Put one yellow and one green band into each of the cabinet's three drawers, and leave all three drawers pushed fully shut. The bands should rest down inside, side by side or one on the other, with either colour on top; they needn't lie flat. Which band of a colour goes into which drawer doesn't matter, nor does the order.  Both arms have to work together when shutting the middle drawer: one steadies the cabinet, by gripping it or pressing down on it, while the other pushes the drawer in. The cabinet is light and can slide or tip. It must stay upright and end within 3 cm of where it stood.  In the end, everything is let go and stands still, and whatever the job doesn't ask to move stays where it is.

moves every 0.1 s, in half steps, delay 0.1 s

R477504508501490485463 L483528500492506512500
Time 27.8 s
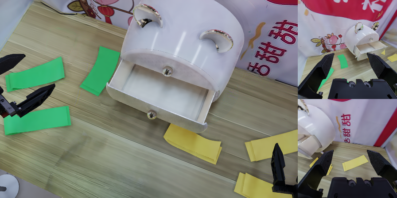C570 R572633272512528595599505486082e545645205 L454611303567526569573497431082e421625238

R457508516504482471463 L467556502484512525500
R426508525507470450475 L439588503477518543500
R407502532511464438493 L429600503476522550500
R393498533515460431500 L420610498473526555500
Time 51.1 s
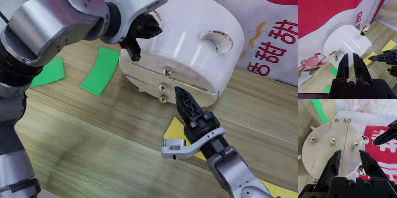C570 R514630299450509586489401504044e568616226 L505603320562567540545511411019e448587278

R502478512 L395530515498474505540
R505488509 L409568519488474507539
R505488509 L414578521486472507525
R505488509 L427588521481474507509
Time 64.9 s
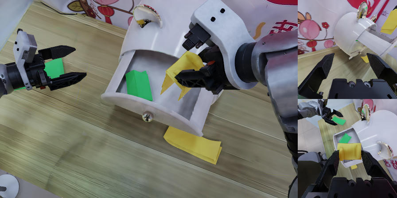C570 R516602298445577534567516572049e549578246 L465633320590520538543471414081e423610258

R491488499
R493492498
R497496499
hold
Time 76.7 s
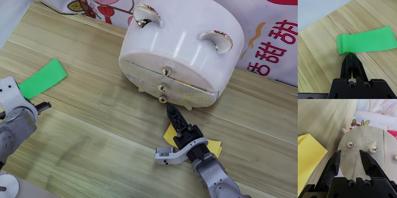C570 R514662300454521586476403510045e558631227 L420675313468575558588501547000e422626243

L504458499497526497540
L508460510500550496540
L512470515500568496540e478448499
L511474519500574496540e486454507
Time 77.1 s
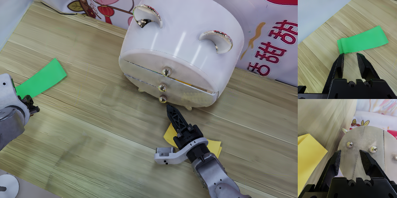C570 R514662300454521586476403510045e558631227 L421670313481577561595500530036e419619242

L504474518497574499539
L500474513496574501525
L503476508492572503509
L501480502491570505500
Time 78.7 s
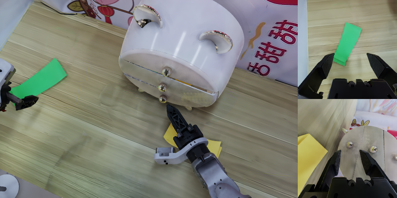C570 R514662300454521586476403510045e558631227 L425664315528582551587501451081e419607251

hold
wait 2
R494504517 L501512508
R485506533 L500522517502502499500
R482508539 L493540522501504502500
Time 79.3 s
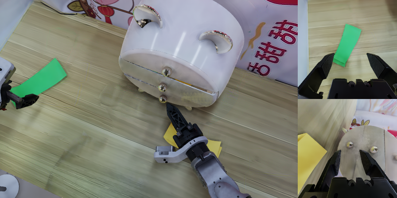C570 R514662301454521587476403510045e558631228 L425663316528581551587501451081e419607251

R487512535 L487556516495504504500
R493510526 L485556512494504507500
R494510524 L484552508492504507500
R499506513500500500463 L487544499494504507500
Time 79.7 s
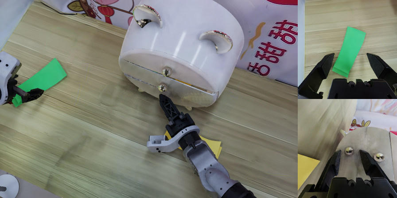C570 R510663308454521586476403510045e552632233 L426669323531579553586500449081e424616257

R501504508500500500463 L490538495493502505500
R501500502500500500476 L493532492495502504500
R501500502500500500490 L500528496
R501500502499500498490 L500526494
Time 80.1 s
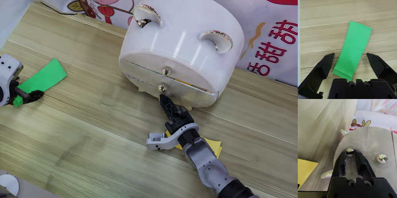C570 R509664309454520586476403510019e551632234 L424674323530580551586501448081e427619261

R501500502500500500490 L502524495
R491500476 L503518497
R480500452 L503512497
R467498423 L504512494496502501460
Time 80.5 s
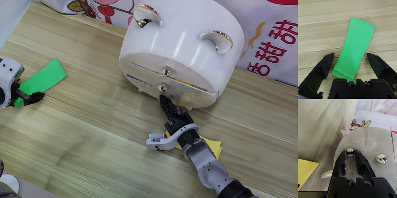C570 R509664307454520586477403510019e551632233 L424676323530580552586501449081e429621262

R462498409 L506510493496502501460
R462498408 L507510495496502501460
R464498413 L506510493496502501460
R471498432 L504512492496502501460
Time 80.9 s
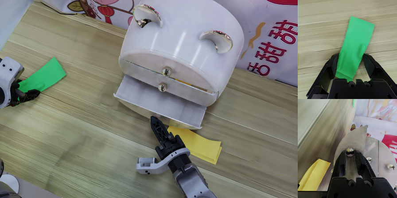C570 R503664293454520587477403510019e554635225 L423676323529580552586502449055e429621262

R475498445 L506510493496502500460
R484500468 L504490494
R490500480 L504470492
R493500488500498500527 L522436496497512492490
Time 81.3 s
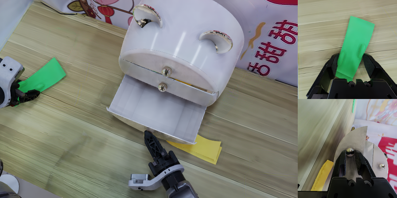C570 R500664286455520587477403510019e554637221 L423676322529582550585502448055e428619262

R494500489500498500527 L540402509501522487490
R503494473498498501520 L571390512503532480490
R512490457 L587396504502536476490
R529482453480500514500 L604402500501538474490
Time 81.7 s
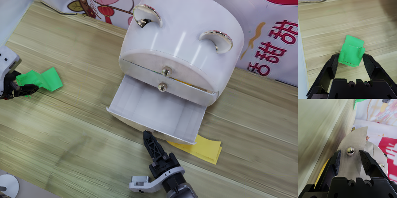C570 R500664285455521586476404511044e554637220 L428665322537581545580497439055e425613260

R535474457463502527500 L608404498502538476490
R549472471445506535537 L612406493504538477490
R555472482440508539537 L613408488504538477490
R563474492439510537525 L615412481505538479490
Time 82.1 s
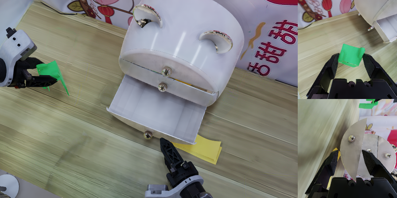C570 R511661278455536582487407534066e564629214 L448648320559574531560485422055e424607261

R568474498441514537506 L614414479508536480490
R569476502439516537500 L614426468509534484490
R574478505439520537500 L616430463512534485490
R573486507437522538500e511468494 L621440457514532486490
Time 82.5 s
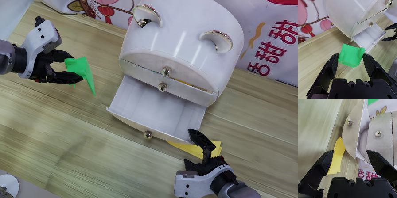C570 R524658278454555569507425565081e571618212 L467636316572567519541482411055e426605263

R569492508440522539500e504484505 L623452452515532488490e518522521
R555504510440520539500 L622474450515530490490e524536525
R548516508439518537500 L617484454519526493490
R528528507439514537500 L587494470518518498490
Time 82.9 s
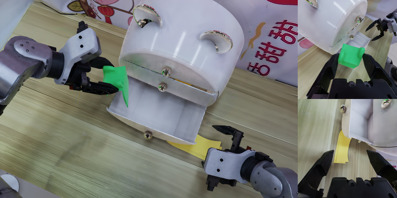C570 R535659278447568551528458586081e572614213 L488631307579561508522485404055e429608266

R519534506441514537500 L570502476514514497490
R508530504454512530500 L537500491508506499490
R507524502463512522500 L519494499508502497490
R507510502479508512500 L505488507508500497490
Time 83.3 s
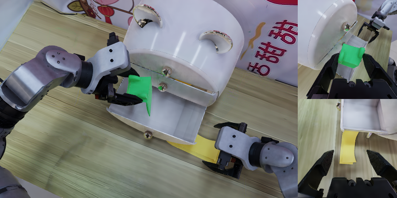C570 R536664279436570532538493592081e569618221 L499633302579561505515489402055e432612269

R508502504491506505500 L506486504507500495490
R508496504 L506484504507500495490
R504494505 L506484504505500496490
R504494505 L505488502
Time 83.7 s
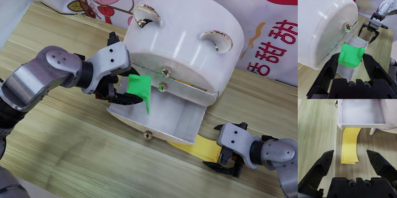C570 R536666279435571528540500592081e568619223 L499632303579561506515490402055e432612269

R503494503 L503492501
R503494503 L501494502
R503496503
R501496504
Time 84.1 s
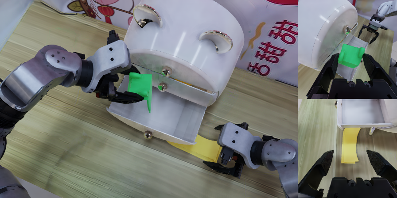C570 R537666279435570529540500591081e568618223 L499631303580560507515491402055e433612270

R501496502
hold
hold
hold
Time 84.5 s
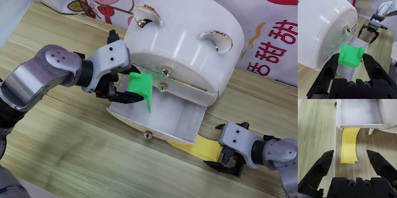C570 R537665279435570529541500591081e568618223 L499631303580560507515491401055e433612270

hold
R489522504 L501524502
R478544510 L501546502500496500490
R474558512 L501574502500492500490
R481562505 L501586502502490499490
R492550501 L504580500504492499490
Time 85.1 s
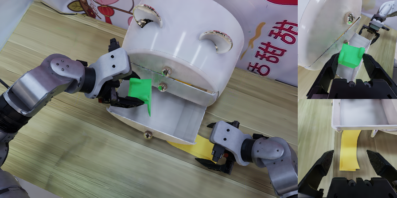C570 R532670282433568530541500591081e565622225 L499640303580560509518490402055e432616268

R499542496 L503572503504494500490
R504536494 L501560504503494501490
R502536493 L498556501
R500526494 L491548499498496505514
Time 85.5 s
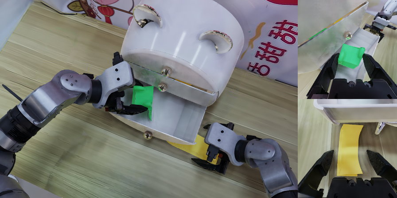C570 R532676282434569530542500591081e563625227 L500651304580558513521492403055e433622265

R500518494 L499520498500498500509
R501516491 L499508498500500500507
R501516491 L500506496
R501516491 L500504496
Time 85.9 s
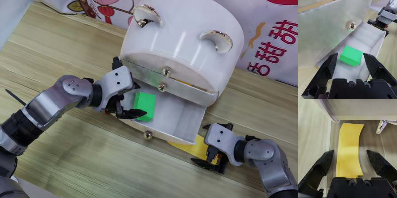C570 R532677283433568530541499591081e562626227 L500654304580559514523492403064e433624264

R501516491 L500506496
R503514490495498498460 L500506496
R504514492495498498460 L500504496
R505514496497500497460
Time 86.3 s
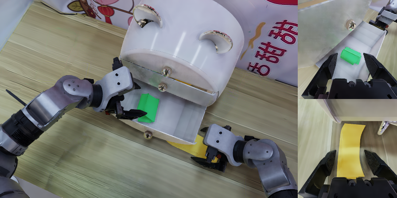C570 R531677282432568529539500592060e562626228 L500655304579559514523492403064e433624264

R508512497498504494460
R509512497498504494460
R509512497496504495460
R509514495496504495490 L499474498500502500500
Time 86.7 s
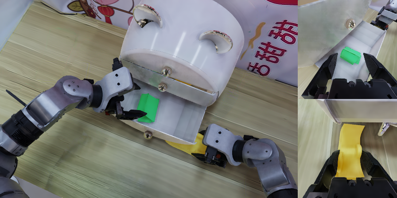C570 R530677282432568529539499592051e562626228 L500655304579559514523492403064e433624264

R509514495497502497490 L499448498500506500500
R509512495 L495418493499506498500
R509512495 L492402490499504496500
R509488495496504495490 L458410486498502494500
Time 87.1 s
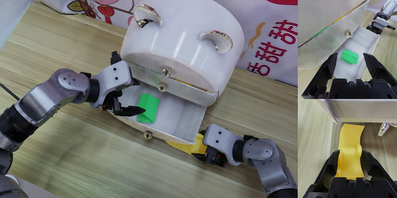C570 R530677282432567529538499592051e562625228 L499646303579559512520493402064e431620265

R508462493496504495490 L429420486497500491500
R516424479490502497490 L406440511504496488518
R509390471489496504490 L408444538515494484518e468484461
R515370467488498507490 L404454559522488485511e480500469
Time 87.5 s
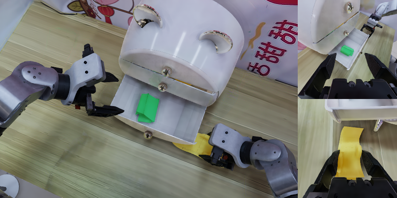C570 R535671280437572528542501591051e566621225 L486637301581557510520489403075e424612260

R515368465488502507490 L398466563526484490500
R507362474490508508490e524440472 L416474548521486494500
R498358482490512508490e515444482 L435478537518488496500
R476360505495518508490 L463486522510492498500
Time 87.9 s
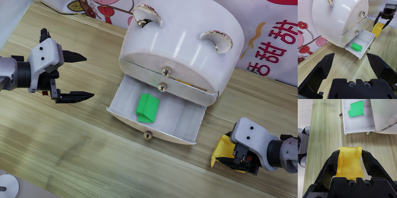C570 R540652275438574525545507589051e572610220 L472633309583551521526497404081e422613255

R463364522498524505490 L481492513506494498500
R434408548499524503490 L493496505
R417446565497524499490 L495496504
R410492574496520495490 L495496504
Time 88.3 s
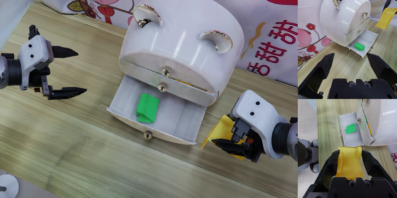C570 R534630280440573533555508583051e571601225 L468631311583549526529501404081e422613255

R417514575495520493490 L497496503
R437524560497518492490 L497496503
R455522545498514494490 L497496503
R482508526499510496490
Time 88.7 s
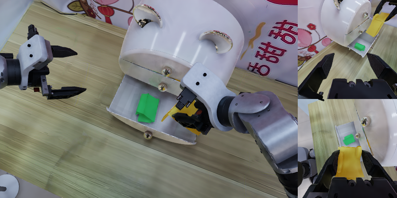C570 R517631292446576536562508578051e560604243 L468631311583549526529501404081e421613255

R490496514
R498492507
R497492503
R497490503
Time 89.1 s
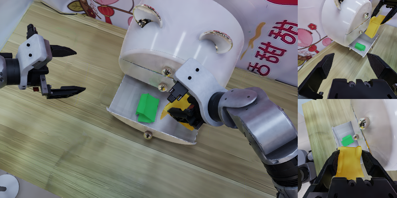C570 R515634295450578537567507574051e557605245 L467631312583549527530502405081e421613255

R497490503
R497492503
R497494503
R498496501
